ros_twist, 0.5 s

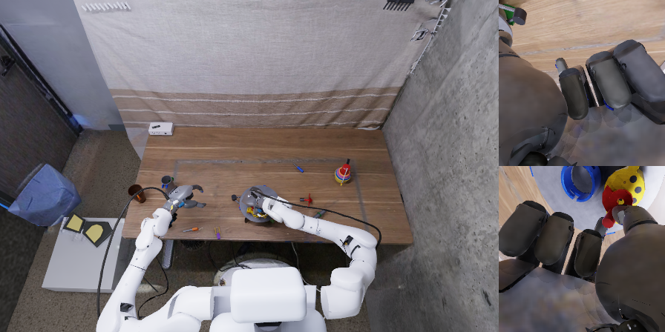R 454 39 143, 8 -15 -99, -88 -48 0, 10, tips -44 -156 227, -44 -171 228, -22 -142 136, 2 -144 130, 17 -149 127. L 478 274 208, 7 -46 -89, 96 26 -5, 58, tips -79 136 216, -78 204 217, -40 150 120, -16 154 117, 1 158 112. Camera -108 40 1402, 54 1 -84, -1 -100 -2

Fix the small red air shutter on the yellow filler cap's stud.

right_twist: {linear: {x: 0.001, y: -0.001, z: 0.000}, angular: {x: 0.00, y: 0.00, z: 0.00}}
right_gripper: {position: 0.000}
right_thumb: {thumb_x: 0.000, thumb_y: 0.000, thumb_z: 0.000}
right_index: {index_x: 0.000, index_y: 0.000, index_z: 0.000}
right_middle: {middle_x: 0.000, middle_y: 0.000, middle_z: 0.000}
right_ring: {ring_x: 0.000, ring_y: 0.000, ring_z: 0.000}
right_little: {little_x: 0.000, little_y: 0.000, little_z: 0.000}
left_twist: {linear: {x: 0.000, y: 0.000, z: 0.000}, angular: {x: 0.00, y: 0.00, z: 0.00}}
left_gripper: {position: 0.060}
left_thumb: {thumb_x: 0.000, thumb_y: 0.000, thumb_z: 0.000}
left_index: {index_x: 0.000, index_y: 0.000, index_z: 0.000}
left_middle: {middle_x: 0.000, middle_y: 0.000, middle_z: 0.000}
left_ring: {ring_x: 0.000, ring_y: 0.000, ring_z: 0.000}
left_little: {little_x: 0.000, little_y: 0.000, little_z: 0.000}
